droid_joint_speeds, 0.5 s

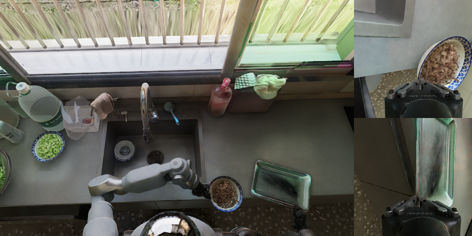R joints -152 57 75 109 -29 8 -6, 143 -613 15, 68 -23 -70, 66 -23 71, 7. L joints 30 -70 41 -108 -155 10 -72, 195 -182 50, -29 -53 -79, 15 -84 51, 4. Camera 44 -14 1270, 45 -1 -90, -2 -100 0

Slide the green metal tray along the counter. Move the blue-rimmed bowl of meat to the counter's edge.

[0.04, 0.07, 0.02, -0.02, -0.04, 0.06, -0.04, 1.00, 0.00, 0.00, 0.00, 0.00, 0.00, 0.00, 0.00, 1.00]
